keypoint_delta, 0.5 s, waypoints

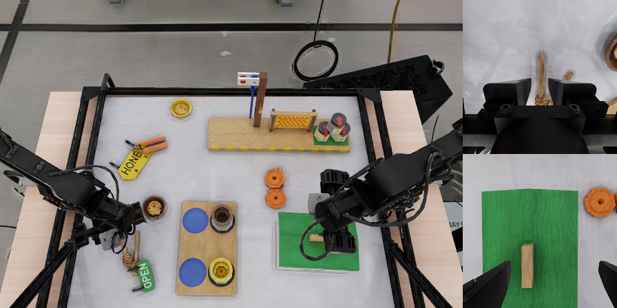R 216 798 211, -26 97 2, 5 0 100, 67. L -296 973 199, 12 95 -30, 92 0 40, 25. Camera 1000, 1 90 43, 100 -1 0

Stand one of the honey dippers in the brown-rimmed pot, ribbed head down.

R500500500499500495500500504 L501507499477500489523500509
